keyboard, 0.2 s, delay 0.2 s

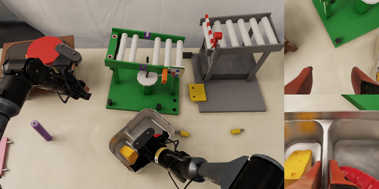R -12 798 273, -54 67 51, 69 0 73, 11. L -192 603 389, 25 88 40, 84 0 -54, 49. Camera 849, 0 86 51, 100 0 0

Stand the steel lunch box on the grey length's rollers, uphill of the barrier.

R> d37 r27 w11 e5 x11
